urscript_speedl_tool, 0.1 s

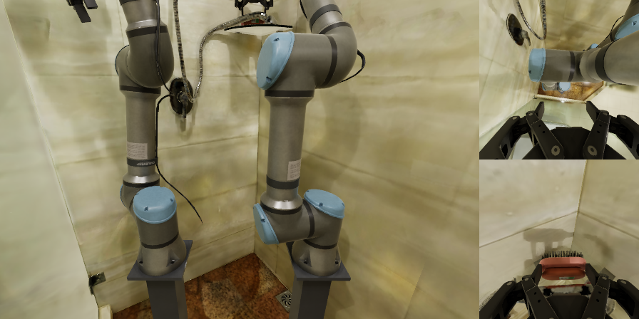R 57 -243 1068, 5 60 80, 100 0 -6, 88. L -354 -133 604, 28 96 7, 66 -15 -74, 88. Camera 1112, 0 35 94, 100 -1 0

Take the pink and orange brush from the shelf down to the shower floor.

speedl(in_tool([0.006, 0.002, 0.027, 0.00, 0.00, 0.00]), a=5) # right
rq_move(0) # right
speedl(in_tool([0.000, 0.000, 0.000, 0.00, 0.00, 0.00]), a=5) # left
rq_move(0) # left
